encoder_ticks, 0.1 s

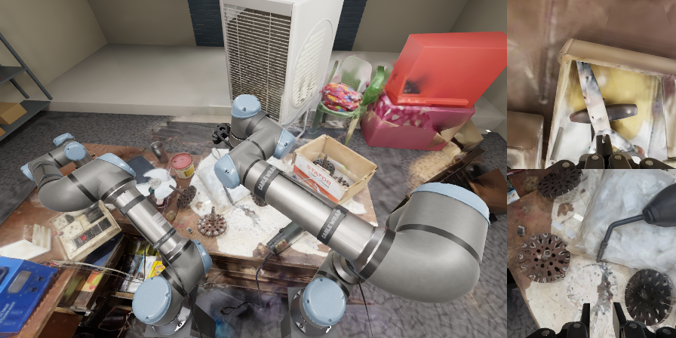R joints -41 -81 -100 -78 91 -6, 406 18 330, 10 15 -98, 82 -58 0, 23. L joints -38 -146 -50 -93 89 -3, 562 756 11, -18 -26 -95, 82 -57 0, 2. Camera -126 -59 955, 65 2 -76, 1 -100 -1
1585,1126,909,1160,3087,1982,23,1617,392,1477,991,3057,2013,2

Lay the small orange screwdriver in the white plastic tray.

1585,1126,909,1160,3087,1982,23,1616,393,1474,993,3056,2013,0
